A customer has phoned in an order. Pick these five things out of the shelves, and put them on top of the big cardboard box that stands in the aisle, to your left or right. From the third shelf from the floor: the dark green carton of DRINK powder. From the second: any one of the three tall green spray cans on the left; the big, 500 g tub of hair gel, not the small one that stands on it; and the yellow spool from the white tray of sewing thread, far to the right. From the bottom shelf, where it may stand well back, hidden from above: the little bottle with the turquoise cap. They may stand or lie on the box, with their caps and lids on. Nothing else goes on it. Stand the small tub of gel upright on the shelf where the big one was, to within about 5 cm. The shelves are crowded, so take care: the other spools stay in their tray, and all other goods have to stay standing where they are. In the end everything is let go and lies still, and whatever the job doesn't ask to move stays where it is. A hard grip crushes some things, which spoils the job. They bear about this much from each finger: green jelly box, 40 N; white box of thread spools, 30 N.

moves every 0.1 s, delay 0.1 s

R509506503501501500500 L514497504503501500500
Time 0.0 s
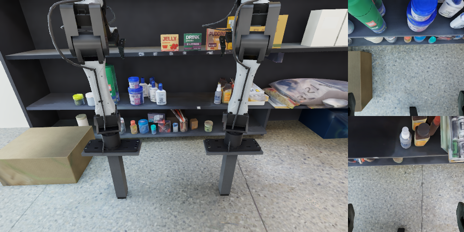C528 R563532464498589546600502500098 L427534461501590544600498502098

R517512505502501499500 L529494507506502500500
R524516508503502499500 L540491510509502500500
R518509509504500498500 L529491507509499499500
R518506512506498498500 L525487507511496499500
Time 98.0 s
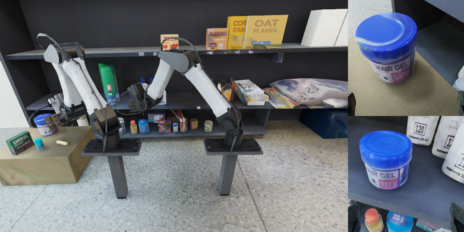C528 R451600487480535591596489525085 L346610457426545549555499584097

R512474486499499506500 L537470516505514503486
R519474483498499506500 L546468516505517503492
R511474488499499507500 L536472515505514503500
R512473489499499507500 L535473513505514503500
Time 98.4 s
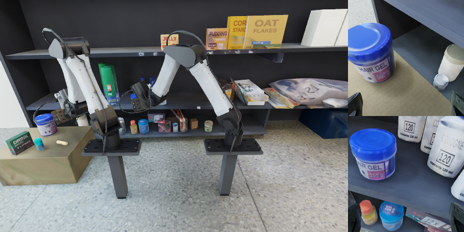C528 R457597483480537591596489526085 L355603461431542559564498577084

R515475489499499506500 L539474512505514503500
R522477485498499505500 L548471512505516503500
R514477490499500506500 L538474512505514502500
R515476491499500507500 L538475511505513502500
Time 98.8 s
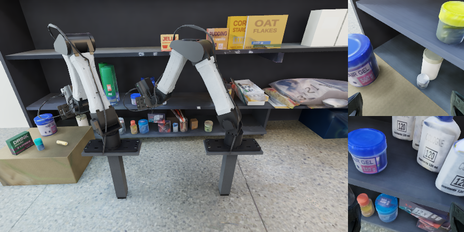C528 R463594479479539590596489527085 L365596464437538567572497569084

R518478490499500506500 L541478510504514502500
R526479487498500505500 L550479509504515501500
R517479491499500506500 L541484508503513500500
R517479492499500506500 L540486507502513500500
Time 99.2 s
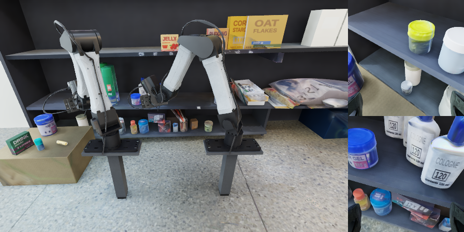C528 R470591476479540589596490527085 L374589468443531576579497561084

R519481490499500506500 L542487505502514500500
R526482487498500505500 L550485505502516500500
R518482491499500505500 L542490504501513500500
R517481491499500506500 L541490504501513500500
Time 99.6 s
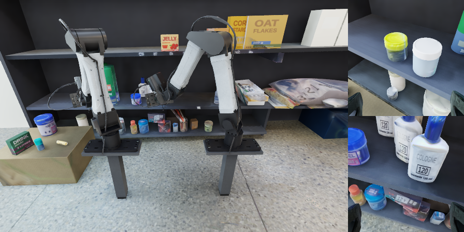C528 R477588474479541588596492527085 L384582470450526583585497552084

R519484490498500505500 L543492502501514500500
R526485486498500505500 L551488502501516501500
R519485490499500505500 L541492501501513500500
R519486490499500505500 L540492503501514500500
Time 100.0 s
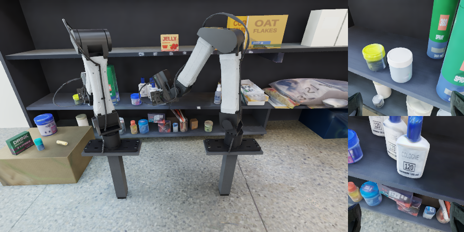C528 R484585471478542588596493527085 L394576473460521589591499542084

R519488489498500505500 L540496503500514500500
R523488487498500504500 L543494504500516500500
R518487489499500505500 L539494503500515500500
R516489490499499505500 L526501506498511499500
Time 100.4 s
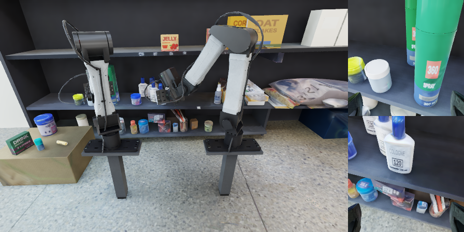C528 R490583468478543588596494527085 L403572476469517594595499531084

R514492491499499504500 L517506510497508498500
R514492491499499503500 L512506514497507498500
R511491493499499504500 L509503516498506499500
R509492494499499503500 L508499514499505499500
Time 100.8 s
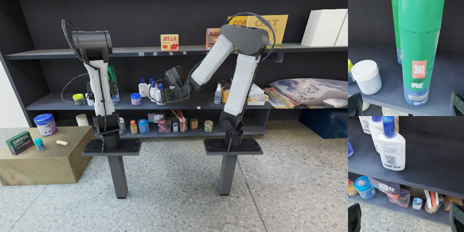C528 R494582466477544587596496527085 L404574479473520594596499528084

R508493494499500503500 L509498512499505499500
R507494494 L509498511499505499500
R507494494500499503500 L508500511499505499500
R508494494500499503500 L509502511498505499500
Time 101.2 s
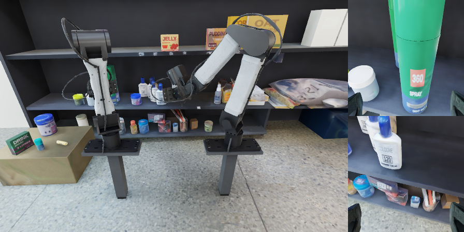C528 R497581465478544587596496527085 L404573482474520594596499527084

R506494495500499503500 L509502508498505499500
R503493496500500503500 L510500505499505499500
R500494497500500503500 L509500503499504499500
R500494498500500503500 L510501502499504499500
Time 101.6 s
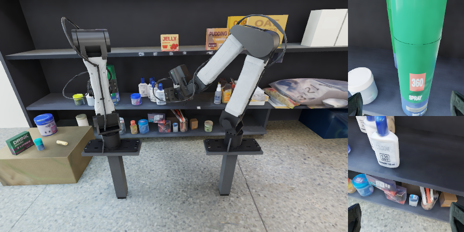C528 R498581464478545587596496527085 L404573483474521594596499526084

R500493498501499503500 L510501502499504499500
R499493498501499503500 L509501502499504499500
R499493498501500503500 L508500502500504499500
R500497499 L505499501
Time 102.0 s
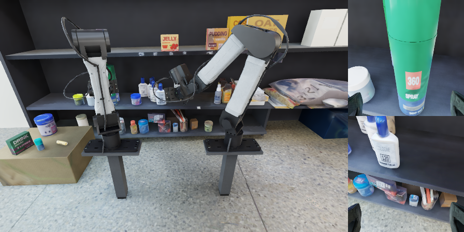C528 R498579464477544587596497527085 L405574484477522595597499524084

L503498501
L502498501
hold
hold
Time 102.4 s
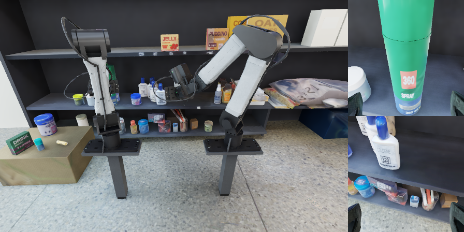C528 R498579464477544587596498527085 L406574484479522595597498522084

hold
L499498500
L499498500
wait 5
L497501509499500500500
L496504518
L494507524498501499500
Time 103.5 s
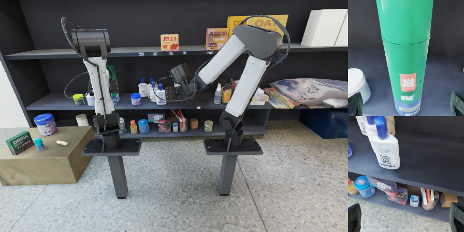C528 R499579464477544587596498527085 L405572487479521595598499522084

L495512524496501499500
L496509521
L498507519
L499510516
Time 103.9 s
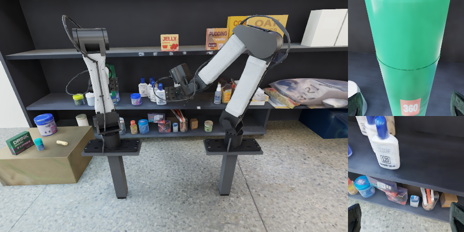C528 R499579464477544587596498527085 L404573495480522596598498520084

L498511512498500499500
L497510510
L498509506
L498506506
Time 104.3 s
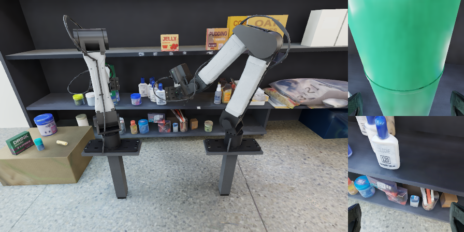C528 R499579464477544587596498527085 L403574498481523596598498520084

L498506507
L498507509
L497507509
L498507506498500500500
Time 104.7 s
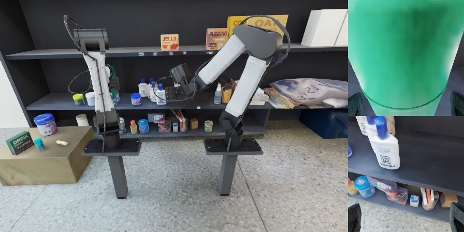C528 R499579464477544587596498527085 L403574501482522596598498519084

L498507503
L499509501
L499511500
L499511500
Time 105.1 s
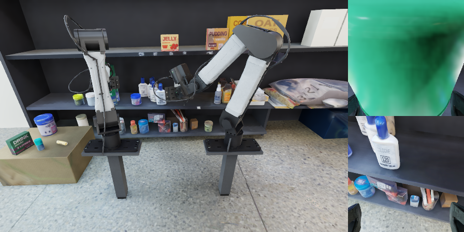C528 R499579464477544587596498527085 L403573502482522596598498519084

L499510500497499499461
L499508500498499499461
L499505499499499500479
L500505499499500500490
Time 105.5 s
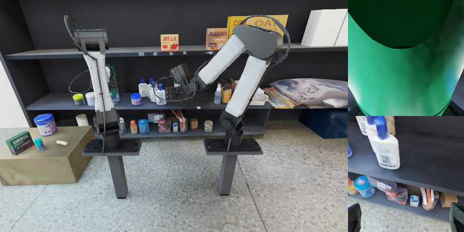C528 R499579464477544587596498527085 L403575502482523596598498519056

L500504499499500500490
L500504499499500499490
L500504499
L500504499
L500504499
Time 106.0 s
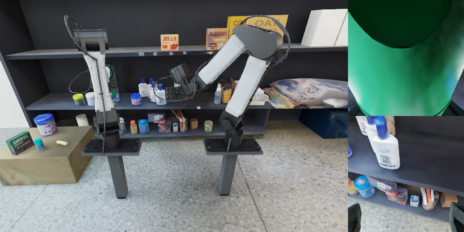C528 R499579464477544587596498527085 L403575502482522596598498519056

L500504499
L500504499
L501504499
L501504499
L501504499
L500504499
L500504499
L500497498500499500490
L501490496502499501490
L501484494503499502490
L501477491505499502490
L503476476506498502490
L506474463506498503490
L508473454508497503490
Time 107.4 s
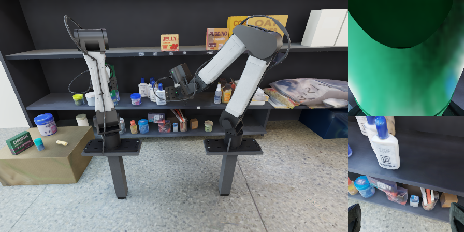C528 R499579464477544587596498527085 L405575497482524595598498519056

L506471454509497504490
L488472461509492504490
L472472467510488504490
L464473474510486504490
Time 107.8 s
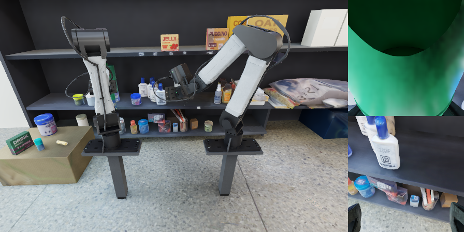C528 R499579464477544587596498527085 L404575484477525594597498524056

L460477479509485504490
L459476486511485505490
L456474490512485506490
L464473495512488506490
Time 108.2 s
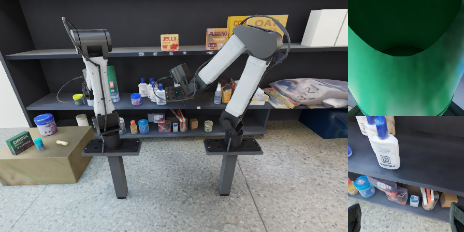C528 R499579464477544587596498527085 L393581477464532588592497539056

L463473497513489507490
L460470500515489509490
L454472501515487509490
L460464504516489511490
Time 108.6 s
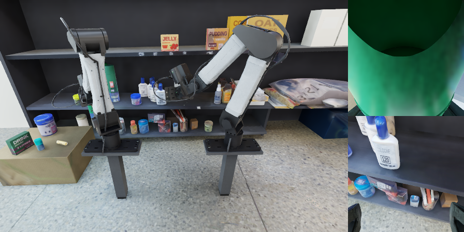C528 R499579464477544587596498527085 L383593471455541580586495551056

L456456506518489513490
L451454507518488514490
L444458504517485514490
L454458504516487514490
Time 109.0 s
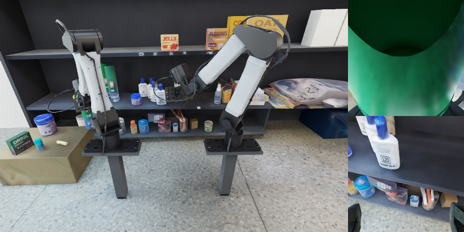C528 R499579464477544587596498527085 L374596470448541575581496559056

L455461503515488514490
L453464502515487513490
L448467502515486513490
L454464501514487514490
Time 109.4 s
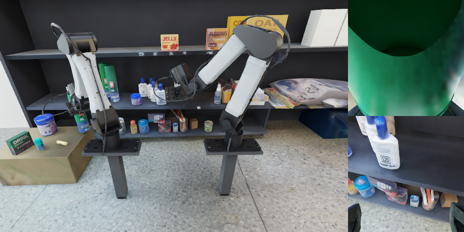C528 R499579464477544587596498527085 L364600468440541569574496567056

L466470502513491514490
L476477502511493513490
L481482502511495512490
L483485501509495510490
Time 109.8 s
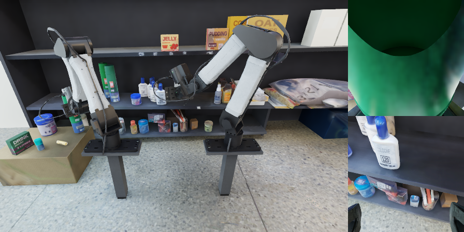C528 R499579464477544587596498527085 L359600469435534568571496570056

L485488499507495508490
L487489498505496506490
L488491497504496505490
L489494497504496504490
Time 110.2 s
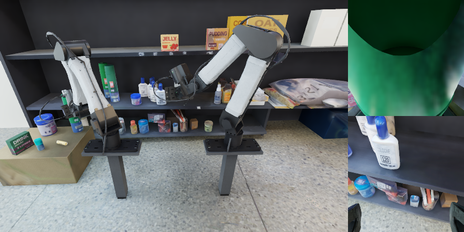C528 R499579464477544587596498527085 L358601470434530569571496570056

L489494497503496504490
L490497497503496503490
L491500496502496503490
L491501496502496502490
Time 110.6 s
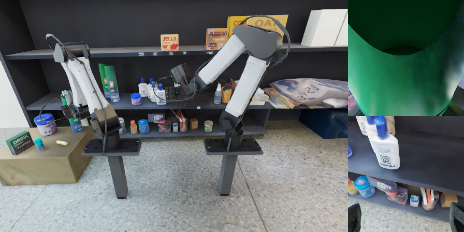C528 R499579464477544587596498527085 L357601470433526569571496570056

L491501495501496501490
L492501495500496501490
L492500495500496500490
L492500495500496500490
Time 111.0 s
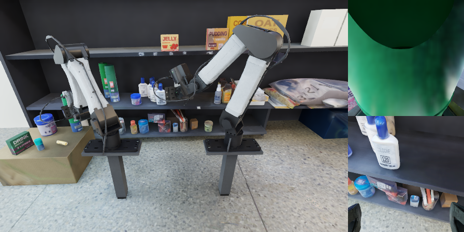C528 R499579464477544587596498527085 L357601470433525570571496570056

L492500495500496500490
L492500495500496500490
L493500495500496500490
L493500495499497500490
L493500495499497500490
L496500497499497500490
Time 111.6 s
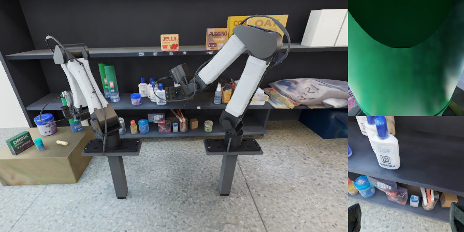C528 R499579464477544587596498527085 L357601470432525569571496571056

L498500499499497501490
L499500498499497501538
L499500498499497501538
L500499500499499501525
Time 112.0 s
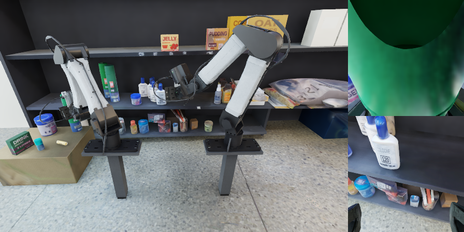C528 R499579464477544587596498527085 L356603469430527566568496573092

L502494503
L502491504502501502500
L502490504502502503500
L502490505502502503500
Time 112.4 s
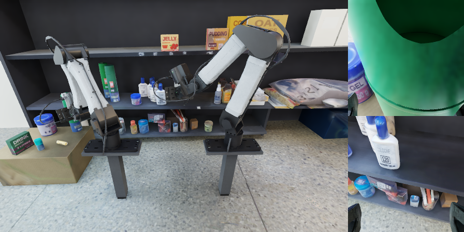C528 R499579464477544587596498527085 L356604468430529565567496574093

L512487494501502502500
L522485484500501501500
L531477473500501500500
L532466471501501501500
L529452474
L528450475501501501500
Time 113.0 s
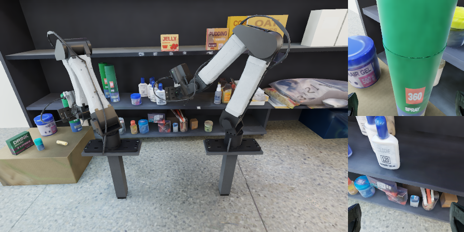C528 R499579464477544587596498527085 L365596459430529565567497574093

L520469483
L514494489496501496500
L510520493493501493500
L509523494493501493500
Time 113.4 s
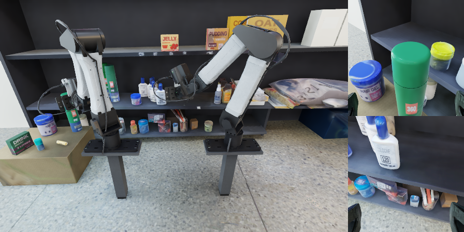C528 R499579464477544587596498527085 L368584457429525566567496574093

L508514495496501496500
L507511496497501497500
L506508497497501497500
L504503499
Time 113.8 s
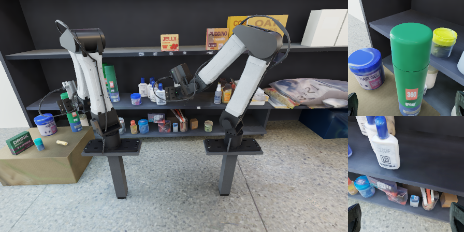C528 R499579464477544587596498527085 L369588455430530565567497574093

L502499500
L501496501
L500494501
L500495501
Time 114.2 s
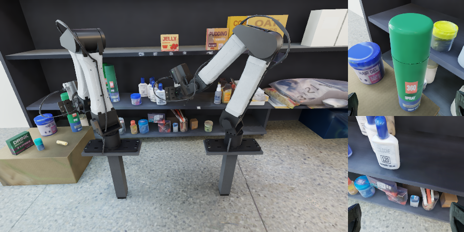C528 R499579464477544587596498527085 L370589455431532565567497574093

L500496501
hold
hold
hold
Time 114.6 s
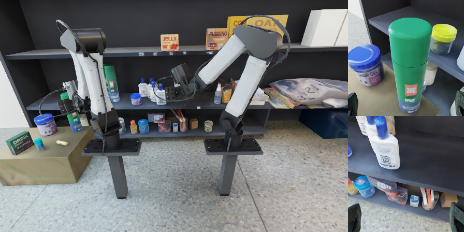C528 R499579464477544587596498527085 L370588455431531565567497574093

hold
hold
hold
hold
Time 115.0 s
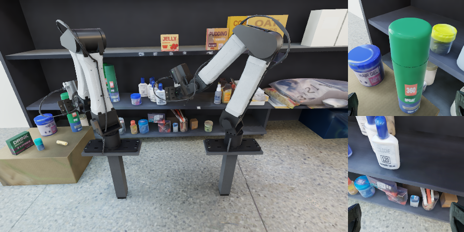C528 R499579464477544587596498527085 L370588455431531565568497574093

hold
hold
hold
hold
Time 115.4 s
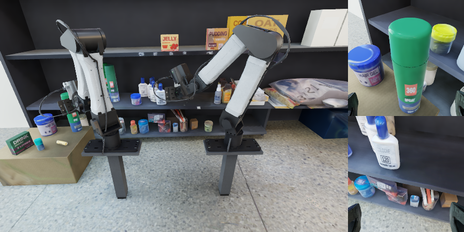C528 R499579464477544587596498527085 L370588455431531565568497574093

hold
hold
hold
hold
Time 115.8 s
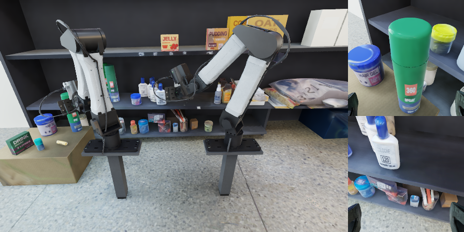C528 R499579464477544587596498527085 L370588455431531565568497574093

done
